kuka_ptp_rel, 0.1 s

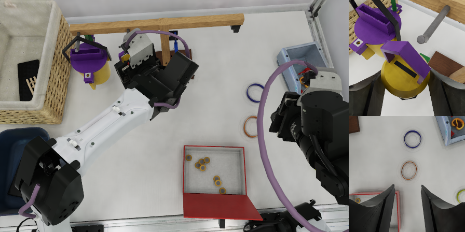R joints 17 53 57 -47 18 19, 250 -270 236, 76 -12 -64, -16 -99 -1, 37. L joints -44 118 98 -39 -71 -58, 434 97 190, 77 56 -29, 58 -81 -3, 58. Camera 68 -4 811, 33 -1 -94, -7 -100 -1

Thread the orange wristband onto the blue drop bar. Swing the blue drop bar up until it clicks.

R: PTP_REL {A1 0.00, A2 0.00, A3 0.00, A4 0.00, A5 -0.10, A6 -0.06}
R: GRIP(37.7)
L: PTP_REL {A1 0.60, A2 0.86, A3 1.14, A4 1.06, A5 0.37, A6 1.14}
L: GRIP(16.3)
